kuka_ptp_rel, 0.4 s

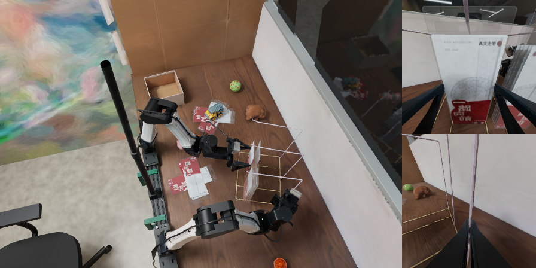R joints -4 126 72 42 -41 -7, 568 -175 149, 78 61 -16, 62 -79 -1, 3. L joints -36 104 42 60 -13 -1, 426 2 204, 93 -36 -2, -36 -93 0, 82. Camera 101 -458 1240, 13 51 -85, 97 -24 0

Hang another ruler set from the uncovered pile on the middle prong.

R: GRIP(0.0)
L: PTP_REL {A1 0.23, A2 2.03, A3 2.25, A4 -0.23, A5 0.23, A6 0.01}
L: GRIP(71.5)
